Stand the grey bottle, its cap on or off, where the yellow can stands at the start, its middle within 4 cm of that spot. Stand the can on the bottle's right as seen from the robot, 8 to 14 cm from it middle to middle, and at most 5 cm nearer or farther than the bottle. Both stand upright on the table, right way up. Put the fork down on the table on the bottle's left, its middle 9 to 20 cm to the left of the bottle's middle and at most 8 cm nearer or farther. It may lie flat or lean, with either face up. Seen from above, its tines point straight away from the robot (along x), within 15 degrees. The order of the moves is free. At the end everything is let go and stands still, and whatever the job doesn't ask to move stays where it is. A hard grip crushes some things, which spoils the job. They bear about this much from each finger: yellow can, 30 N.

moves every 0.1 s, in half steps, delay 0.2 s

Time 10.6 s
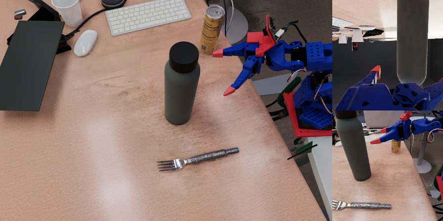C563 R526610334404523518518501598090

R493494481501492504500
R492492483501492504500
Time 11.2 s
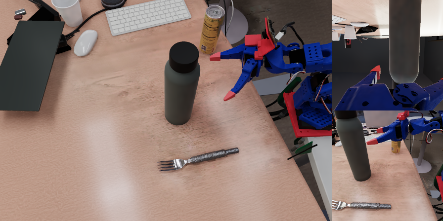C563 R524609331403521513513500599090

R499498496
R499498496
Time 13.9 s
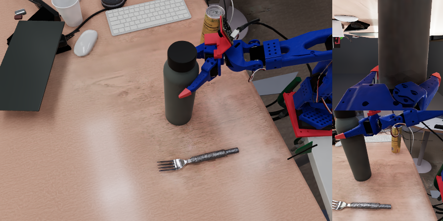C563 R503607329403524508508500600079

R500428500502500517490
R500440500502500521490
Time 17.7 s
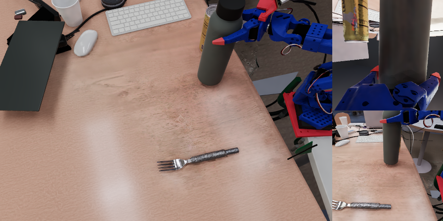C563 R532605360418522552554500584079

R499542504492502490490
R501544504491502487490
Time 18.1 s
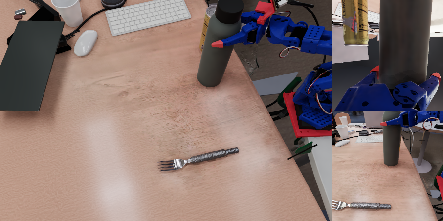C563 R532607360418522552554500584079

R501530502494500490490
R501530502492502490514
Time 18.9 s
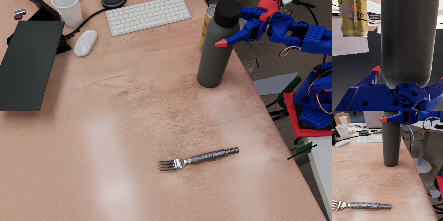C563 R532604360417516553554500584089

R502512501
R500506500
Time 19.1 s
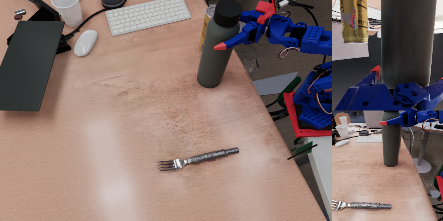C563 R532606360417519553554500584089

hold
hold
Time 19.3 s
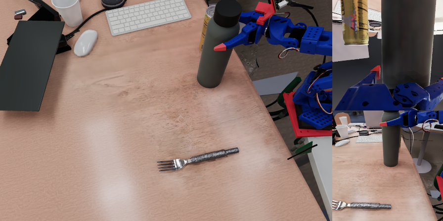C563 R532607360417519553554500584089

hold
hold
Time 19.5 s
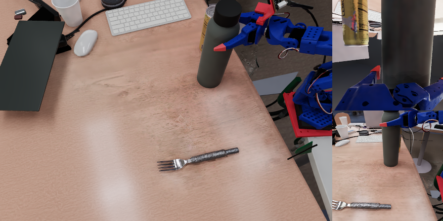C563 R532607360417520553554500584089

R520498495499502502500
R541494488501506502500
R550490476
R552494469
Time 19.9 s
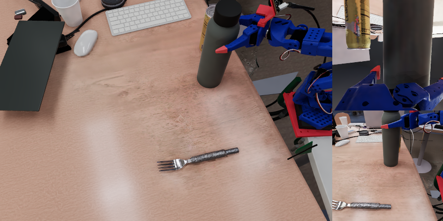C563 R536607359419521554555500583089

R534500458494492492491
R517504446488482482491
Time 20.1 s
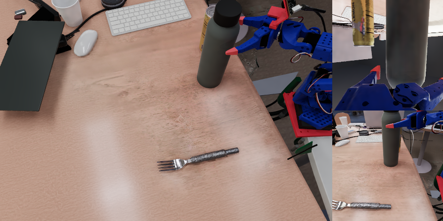C563 R541607356419521555556500583089

R503504443487476480483
R493500442489472480488
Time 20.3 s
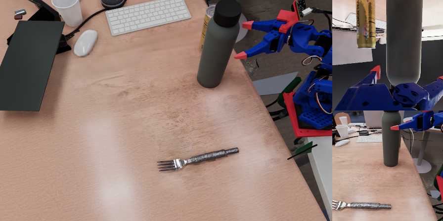C563 R544610351420532550553500585082

R489502443489470480484
R489504443487470480490
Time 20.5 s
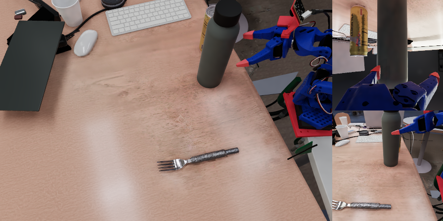C563 R543610346418541540544500590072

R485510440487470478486
R483510440487470480491
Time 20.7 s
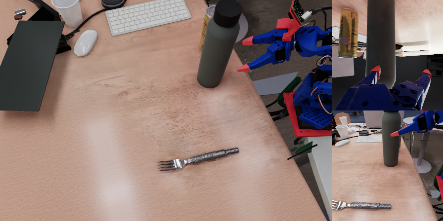C563 R542611340418548530535501594063

R481512439487470478489
R478514436490470477493
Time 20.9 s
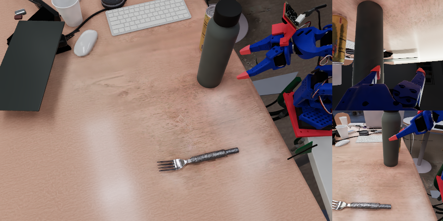C563 R540613332420558516522504597054

R474516435490470477491
R472520434492472477494
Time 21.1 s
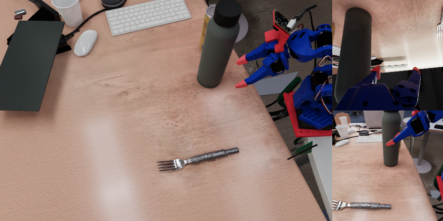C563 R538614328423564508514505599050

R483510456495482486500
R485514457495484486500
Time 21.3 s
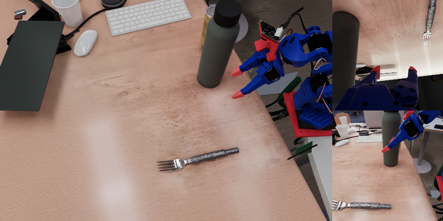C563 R536617321430571498505507600045

R478522442495480480500
R481518449496482482500
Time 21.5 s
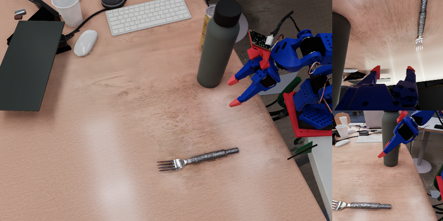C563 R534618318433574494501509600045

R480518451498484485500
R480528443499482479500
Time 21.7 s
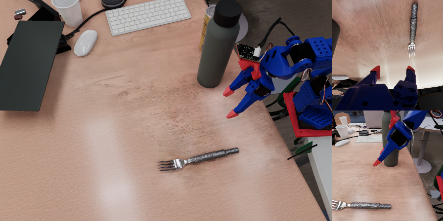C563 R532621312440579489495510599045

R482528445501484482500
R481528449502486484500
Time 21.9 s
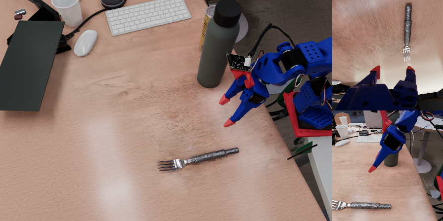C563 R530625307447584486490510599045

R483532450503486482500
R485530455502490486500
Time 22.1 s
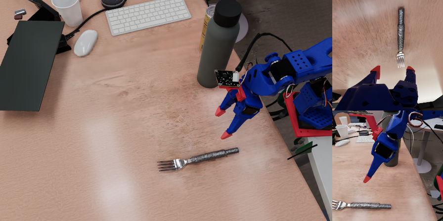C563 R528628302453587485486510599045

R487520463500492492500
R490520475502494494500
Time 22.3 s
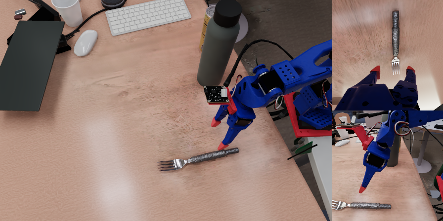C563 R526632298459590484483510598045

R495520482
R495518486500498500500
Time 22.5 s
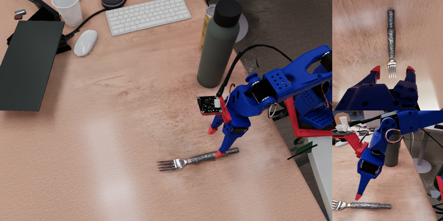C563 R525634296462591484481509598045

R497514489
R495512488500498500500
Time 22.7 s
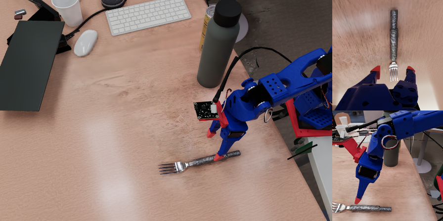C563 R525637295464592484481509598045

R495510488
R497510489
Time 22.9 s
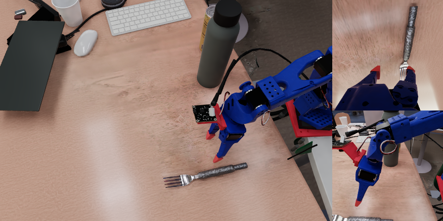C563 R525638295465592485481509598045

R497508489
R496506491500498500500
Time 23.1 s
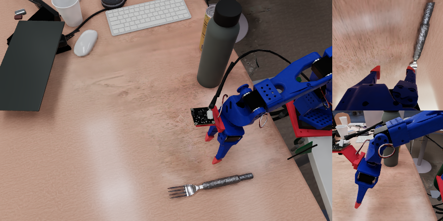C563 R524639294465592484481509598045

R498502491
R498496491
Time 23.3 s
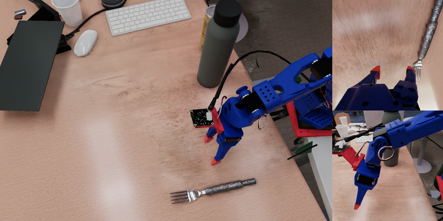C563 R524641294465593484481509598045

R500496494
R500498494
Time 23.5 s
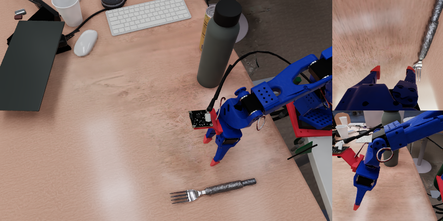C563 R524641293465592484481509598045

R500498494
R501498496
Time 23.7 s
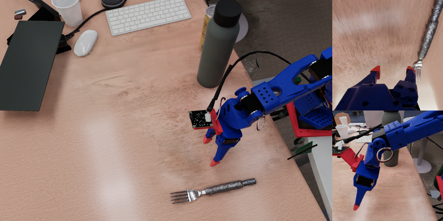C563 R524640293465592484480509598045

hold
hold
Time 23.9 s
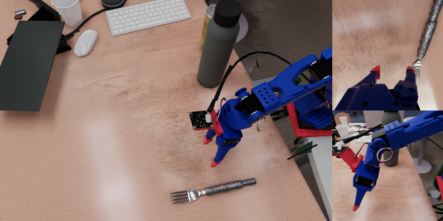C563 R524640293465592484480509598045

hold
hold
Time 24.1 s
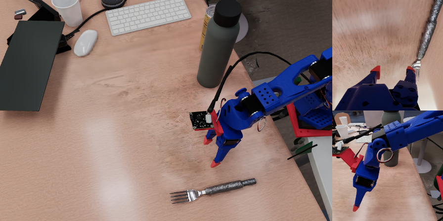C563 R524640292465592483480510598045

R510496472497500497500
R521494446493498494500
R527496433491498495500
R526502435491500495500
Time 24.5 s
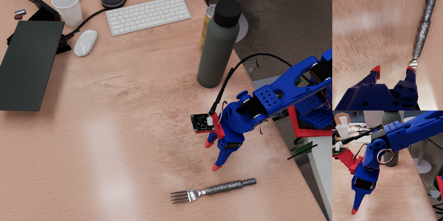C563 R526639287466592481480513597045

R519504447493500496500
R510508463495500496500
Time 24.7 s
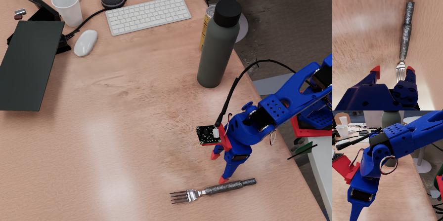C563 R529639280467592478480517597045

R508516471497502497500
R503536480499500498495
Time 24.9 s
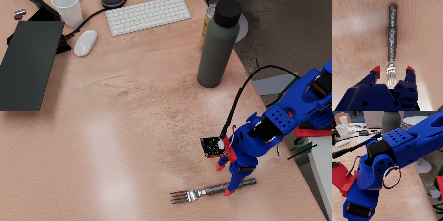C563 R530640276468592476481519596045

R496550491500500500495
R495544496500500500491
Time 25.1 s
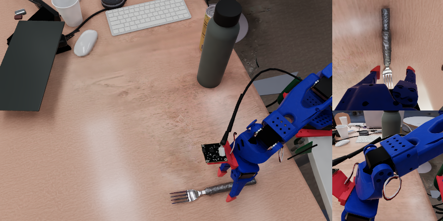C563 R531643273470592475481519596043

R497532495500500500494
R498526493500500500491
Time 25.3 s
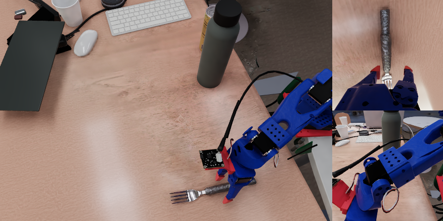C563 R530648273470592476481519596038

R498526493499498502494
R497514495499498502467
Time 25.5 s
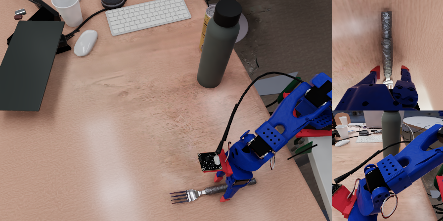C563 R530651272470592476481519596033

R499504498500500500470
R500500500500500500482
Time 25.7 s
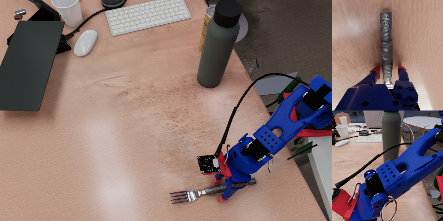C563 R530653272470592475481520596019

R500502500500500500482
R500502500500500500482
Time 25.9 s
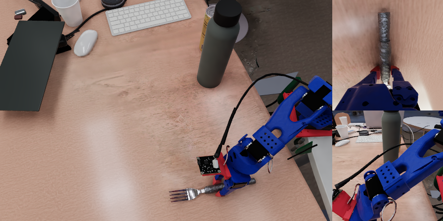C563 R530653272469592475481520596019

R500486500
R500470500
R500450500
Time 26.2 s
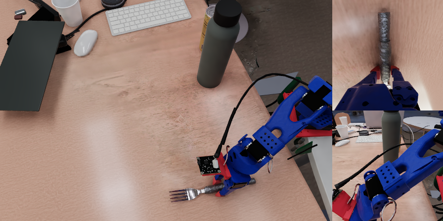C563 R530653272470592475481519596019

R497432497
R493452496496500505490
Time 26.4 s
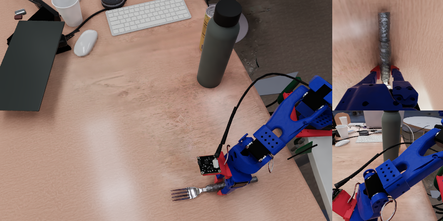C563 R531650273473594478481518597019

R495482496
R499494498
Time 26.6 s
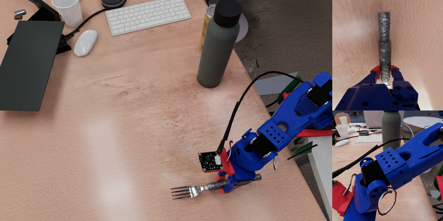C563 R530644272471593476481519596019

R498494499
R498494499
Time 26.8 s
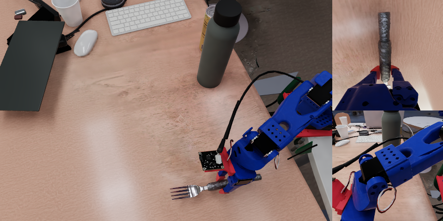C563 R530644272471593476481519596019

R498494499
R498494499
R498496499
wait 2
R500494529502504499490
R498490560505510497490
R499496549505508497490
R498502553505508497490
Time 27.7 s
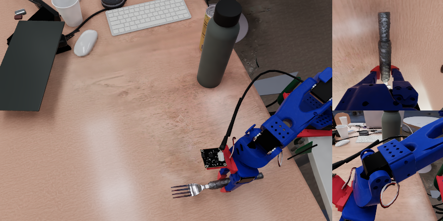C563 R531641276471593477484519597019

R499496564504510499490
R497494572504512499490
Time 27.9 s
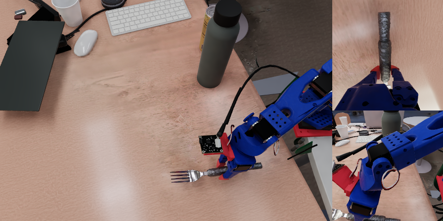C563 R531641280471594480486517598019

R502500571506512500490
R503500573506512502490
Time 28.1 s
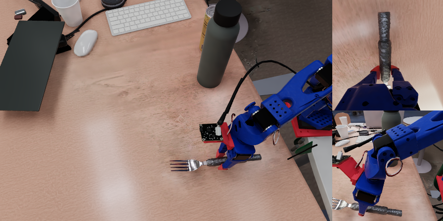C563 R530641288471594483491515598019

R503502571506512502490
R506508570506510502490
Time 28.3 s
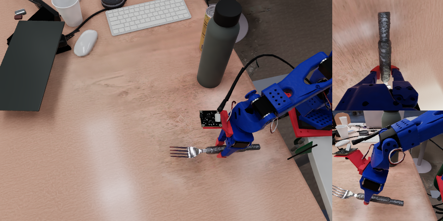C563 R531640295469594485495514599019

R505512574506512502490
R506514568506512502490
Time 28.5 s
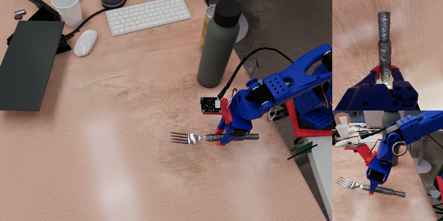C563 R531640302468594488499512599019

R507522552506508502490
R505526541504506501490
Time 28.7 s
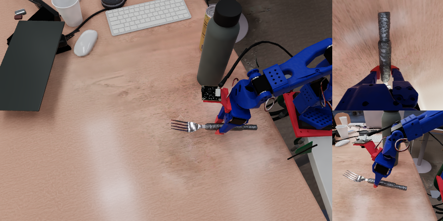C563 R531641309467594492504510599019

R506526533504506501490
R503528519
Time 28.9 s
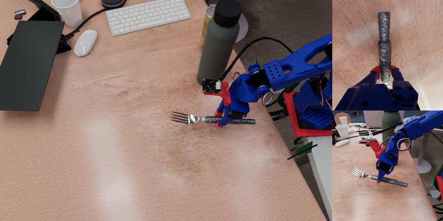C563 R532643313465594493506509599019

R504530509
R505526505
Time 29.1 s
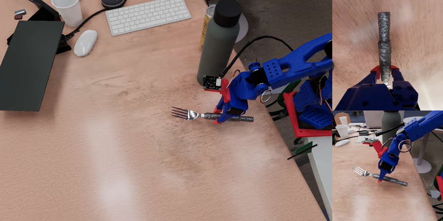C563 R531645315462592494507509599019

R507522506
R505518505
